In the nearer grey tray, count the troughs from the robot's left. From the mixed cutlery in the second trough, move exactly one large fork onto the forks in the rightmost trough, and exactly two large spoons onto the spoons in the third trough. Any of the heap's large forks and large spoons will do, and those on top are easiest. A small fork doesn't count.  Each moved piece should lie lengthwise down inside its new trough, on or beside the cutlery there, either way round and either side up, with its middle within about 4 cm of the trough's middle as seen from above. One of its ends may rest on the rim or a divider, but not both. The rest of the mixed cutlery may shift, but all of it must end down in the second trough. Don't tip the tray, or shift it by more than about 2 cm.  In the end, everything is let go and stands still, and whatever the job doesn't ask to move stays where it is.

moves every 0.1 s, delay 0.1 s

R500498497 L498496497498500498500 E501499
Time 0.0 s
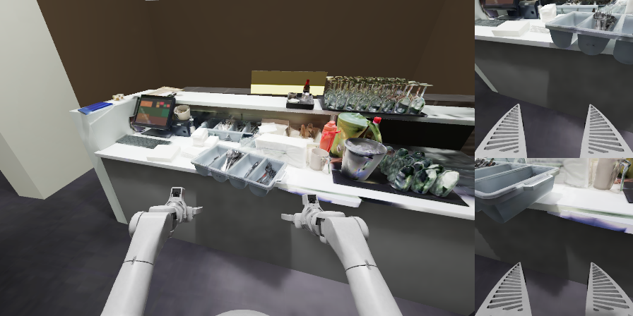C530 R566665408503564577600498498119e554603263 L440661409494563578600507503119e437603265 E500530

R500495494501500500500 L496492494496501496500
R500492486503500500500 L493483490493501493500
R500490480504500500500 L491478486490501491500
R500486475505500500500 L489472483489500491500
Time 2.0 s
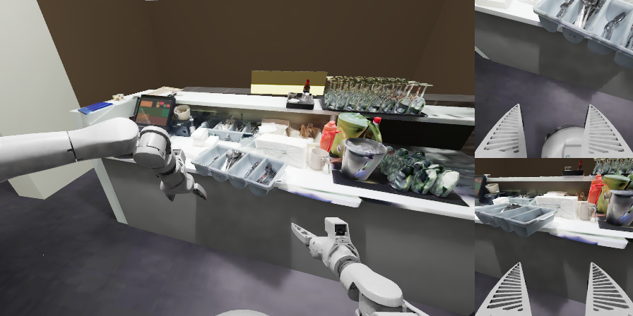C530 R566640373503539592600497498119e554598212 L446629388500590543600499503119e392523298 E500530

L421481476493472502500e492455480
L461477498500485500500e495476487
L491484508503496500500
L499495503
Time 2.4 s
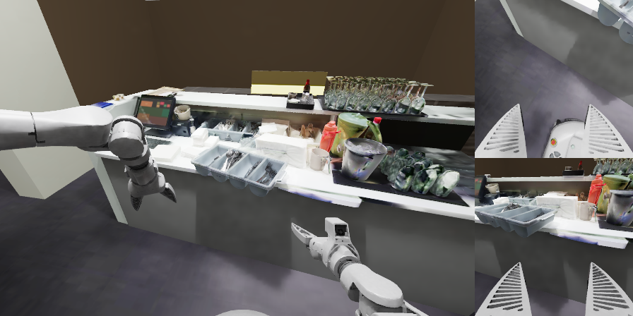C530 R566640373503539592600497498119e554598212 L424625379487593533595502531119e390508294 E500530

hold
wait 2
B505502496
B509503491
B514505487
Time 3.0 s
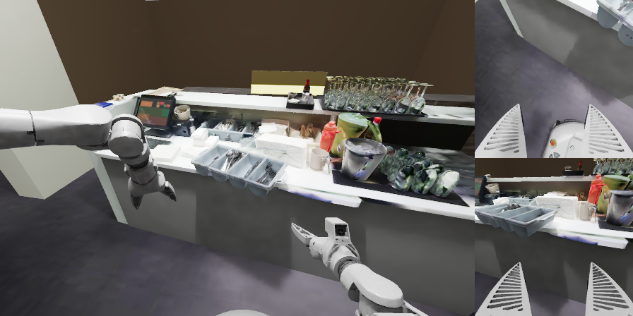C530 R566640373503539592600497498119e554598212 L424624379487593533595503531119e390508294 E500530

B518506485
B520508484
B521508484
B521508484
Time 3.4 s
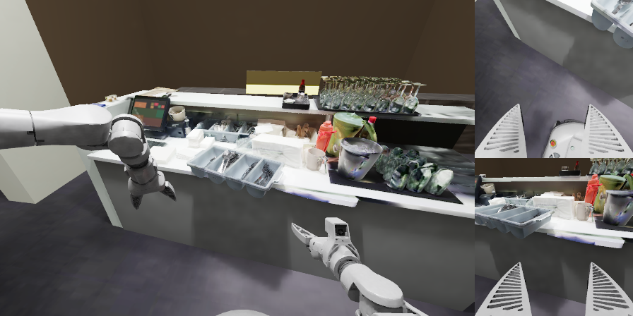C530 R566642373502539592600497499119e555600212 L424626378486593533595503532119e391509292 E500530

B521508484
B521508484
B521509484
B521509484
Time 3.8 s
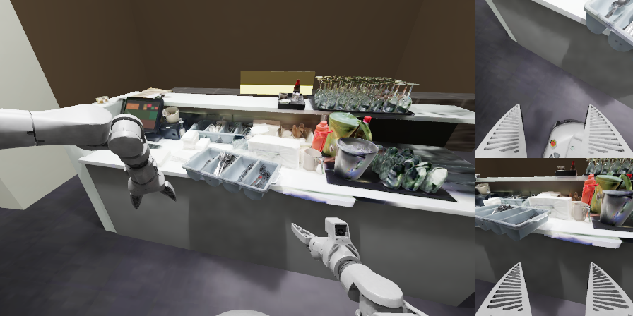C530 R564646368505539592600497496119e549604208 L422630377487593534596503529119e387514292 E500530

B521509483
B522509483
B522508484
B522508484
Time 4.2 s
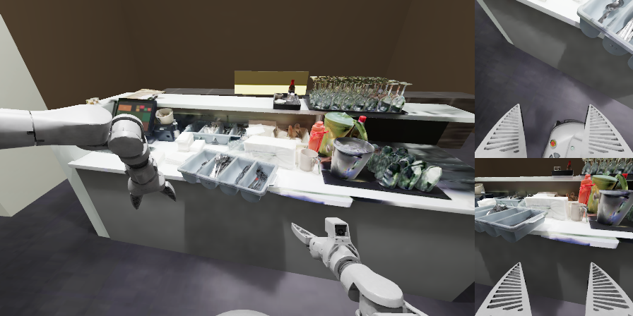C530 R564640371503539592600497498119e553598210 L423624377486593533595503531119e389508291 E500530

B521508484
B521509484
B521509484
B521509484
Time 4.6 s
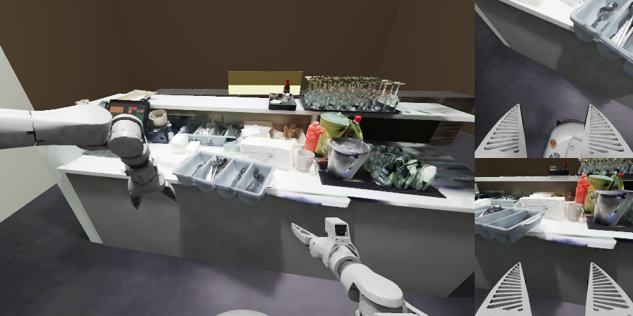C530 R566641371502539592600497498119e555599210 L424625377486593533595503531119e391509291 E500530

B521509484
B521509484
B521508484
B521508484
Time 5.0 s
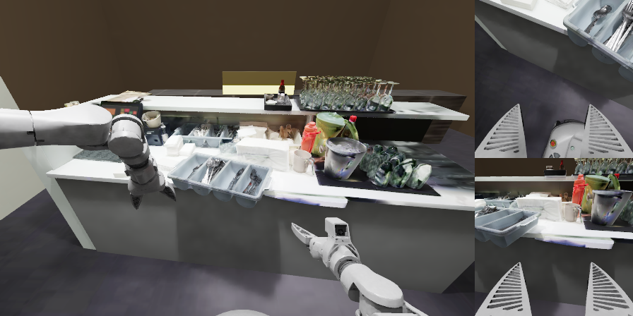C530 R565640370503539592600497497119e552598209 L423624377487593534595503531119e389508291 E500530

B521508484
B521509484
B521509484
B521509484
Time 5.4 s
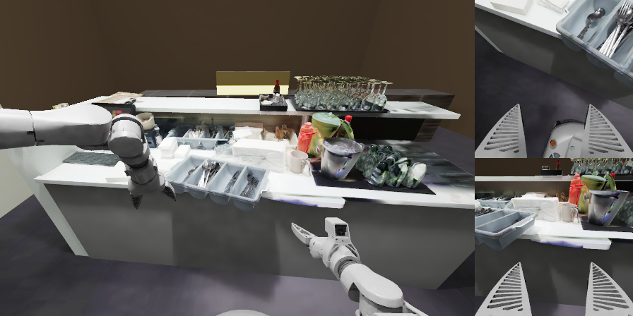C529 R566640373504539592600497497119e553598213 L424624381487593534595503530119e390507295 E500530

B521509484
B521509483
B521509483
B521509484
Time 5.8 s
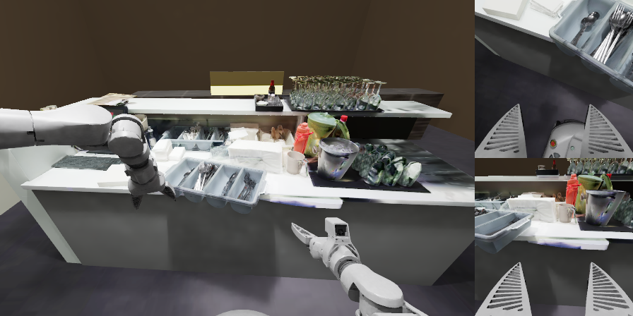C529 R567641371504539592600497496119e553599211 L425625380487593534596503529119e390508295 E500530

B521509484
B521508484
B521508484
B521508484
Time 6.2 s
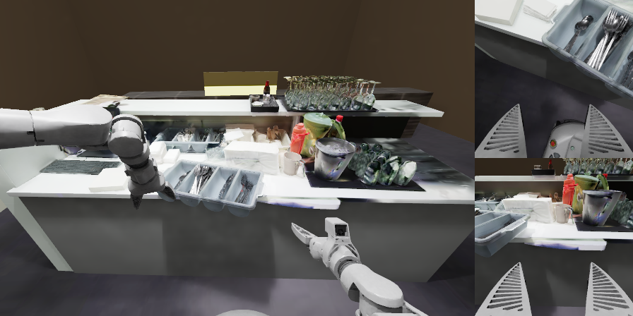C529 R566640371505539592600497495119e550599211 L425625382487593534596503529119e388508297 E500530

B521509484
B521509484
B521509484
B520509484
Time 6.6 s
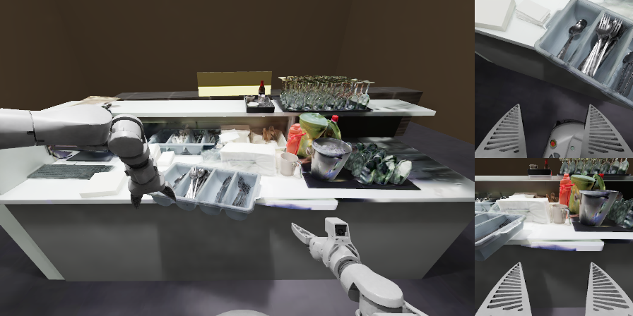C530 R572641373504539592600497497119e558599212 L430625380487593534595503530119e395509294 E500530

B520509483
B520509483
B520509484
B521509484
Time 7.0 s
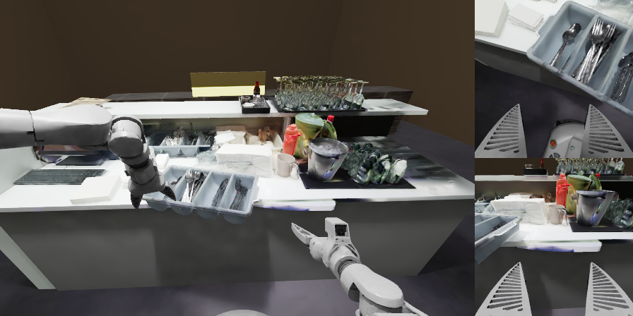C529 R568638373503539592600497498119e556596212 L426623379486593533595503531119e392506293 E500530

B521509484
B521509484
B521509484
B521508484
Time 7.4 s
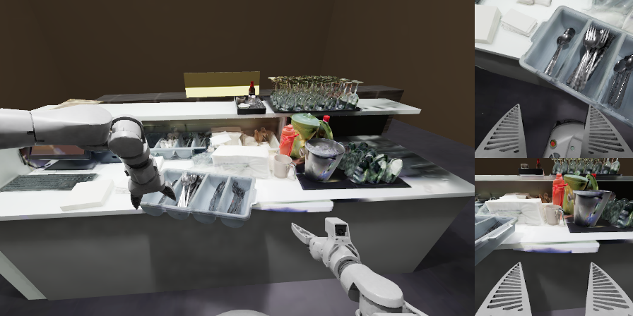C530 R568640373503539592600497498119e556599213 L426625379486593533595503531119e392508293 E500530

B521508484
B521508484
B521508484
B521508483
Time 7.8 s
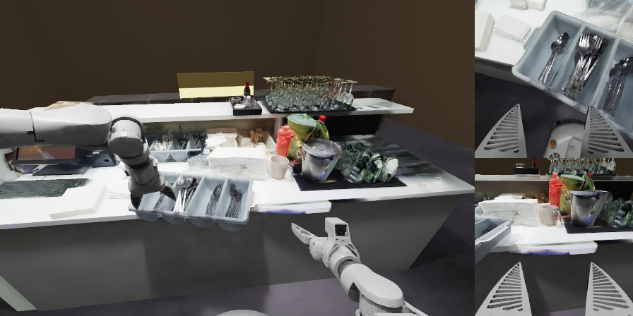C529 R566638375504539592600497497119e552596214 L424622383487593534595503530119e389506297 E500530

B521507483
B521507484
B521507484
B521506484
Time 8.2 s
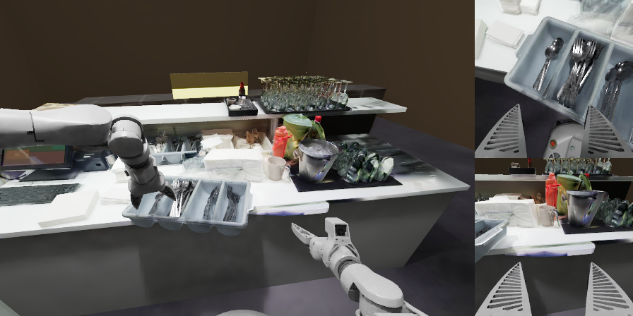C530 R568640371504539592600497497119e554599211 L426625379487593534595503530119e391508294 E500530

B522506484
B522506483
B522506484
B522505484
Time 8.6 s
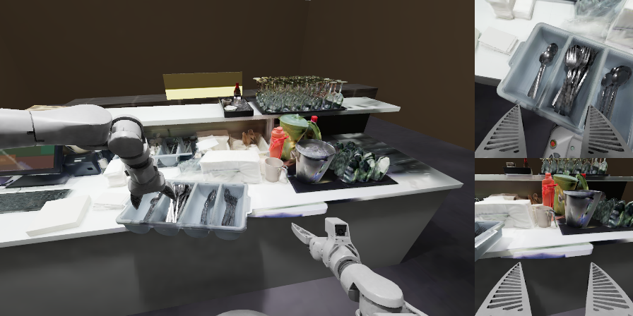C530 R568643370505539592600497496119e553601210 L426628379487593534596503529119e391511294 E500530

B522505484
B522505484
B522505484
B522506484
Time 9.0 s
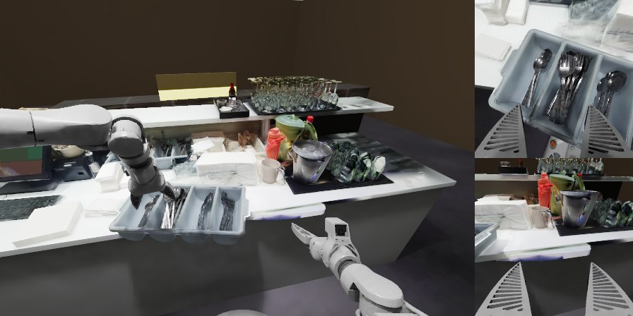C529 R565637369503539592600497498119e553596208 L423622376487593533595503531119e389505290 E500530

B522506484
B522506484
B517504488
B513502493
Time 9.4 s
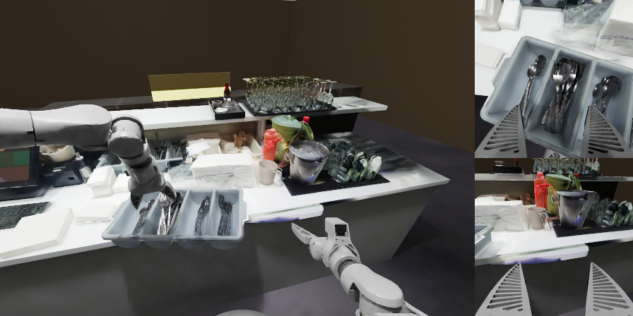C529 R568641374505539592600497496119e552599213 L426625384487593534596503529119e391508298 E500530

B508501497
B505500499
hold
hold
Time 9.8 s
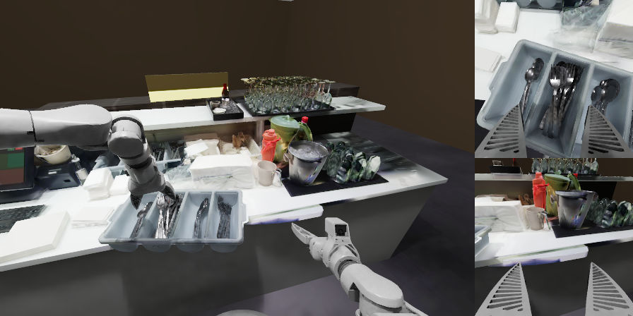C530 R563645376503539592600497498119e551603215 L421629382486593533595503531119e387513297 E500530

hold
L500506502500500500468
L500511504500500500468
L499521507500500500460
L499527509501500500471e510501514
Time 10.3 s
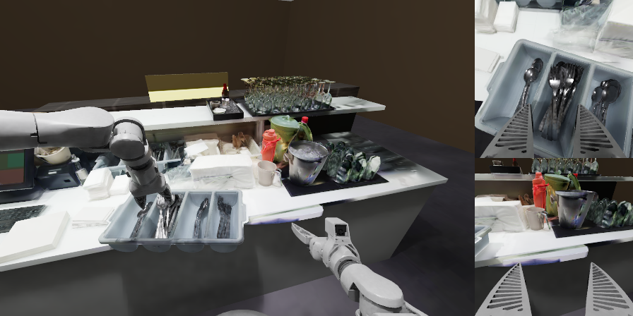C530 R563645376503539592600497498119e551603215 L421631384487593534595503531078e388513298 E500530

L499524506501500500460e510499513
L500510510502500500467
L500503508501500500481
L500503502
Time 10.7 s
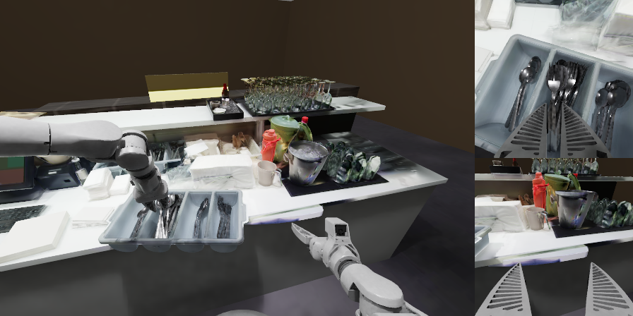C530 R563645376503539592600497498119e551603215 L421639386487593535595502531023e391514302 E500530

hold
hold
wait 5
L500506501
L499512503
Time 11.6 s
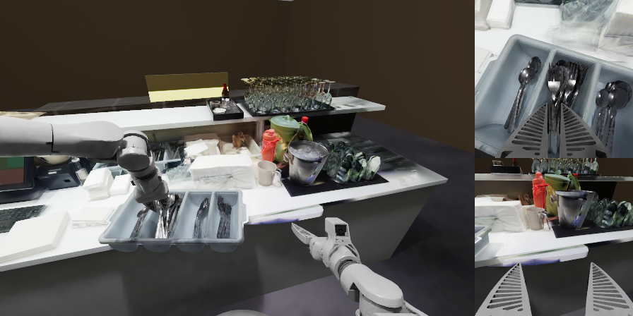C530 R563645376503539592600497498119e551603215 L421640386487593535595502531021e392514303 E500530

L498513503499500499500
L498511503
L498510502e508497508
L500510501e509495508
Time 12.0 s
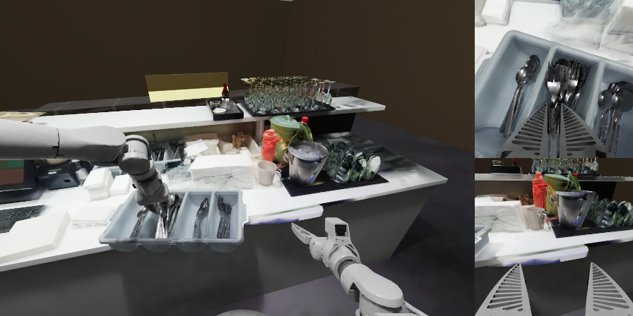C530 R563645376503539592600497498119e551603215 L420647386487594533595502531021e393515305 E500530

L501500507
L501498505
L500499502500499500479
L500499501500499500479
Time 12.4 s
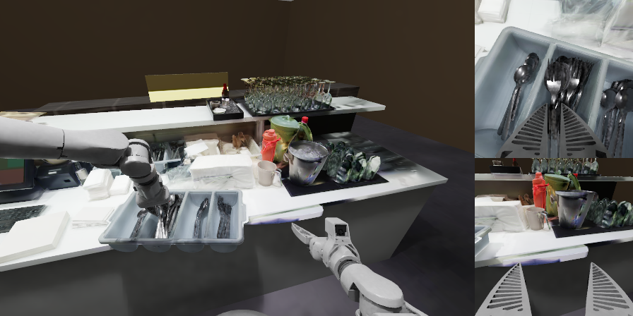C530 R563645376503539592600497498119e551603215 L420647388487593533595502531013e395514307 E500530

L500499501500500500494
L500499500500500500495
L500499500500500500495
L500494501
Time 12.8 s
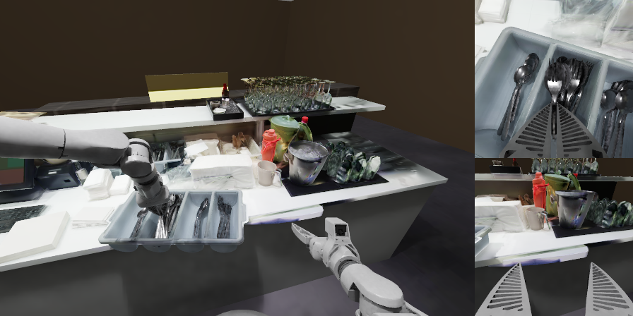C530 R563645376503539592600497498119e551603215 L420647388487593533595502531006e395514307 E500530

L501488501
L501479502
L502473503e501481496
L502476503e503481497
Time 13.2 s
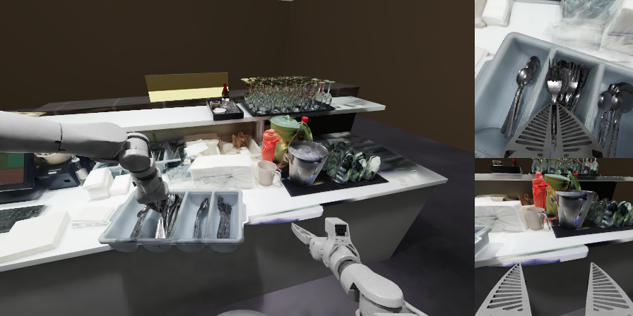C530 R563645376503539592600497498119e551603215 L420641388487594533595502532006e395511306 E500530

L503479505
L503488502
L501496499
hold
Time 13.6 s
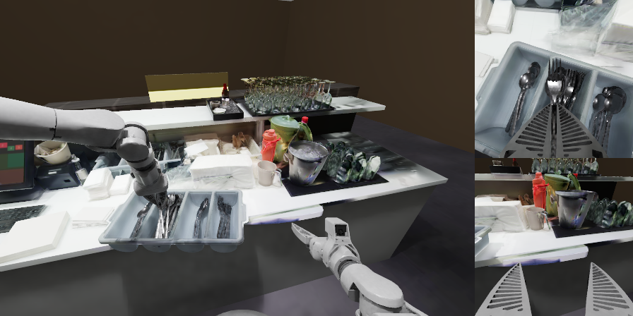C530 R563645376503539592600497498119e551603215 L420636390487593534595502531006e396507305 E500530

hold
hold
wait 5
L506498501499502498495
L511496502498504497495
